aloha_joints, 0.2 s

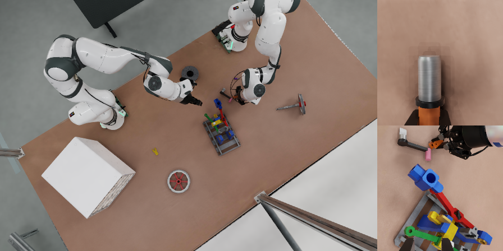R joints -1 -26 66 -143 52 162 -97, 284 -28 294, 33 48 -82, 76 38 53, 27. L joints -21 17 -13 -141 -6 145 -99, 336 276 23, -24 1 -97, 92 -31 -23, 19. Camera 547 -258 1466, -16 9 -98, 56 83 -1
[-0.362, 0.298, -0.226, -2.461, -0.107, 2.533, -1.729, 0.21, -0.016, -0.458, 1.148, -2.498, 0.913, 2.828, -1.698, 0.30]

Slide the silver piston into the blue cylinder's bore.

[-0.353, 0.299, -0.231, -2.460, -0.118, 2.532, -1.715, 0.00, -0.016, -0.458, 1.148, -2.498, 0.913, 2.828, -1.698, 0.30]
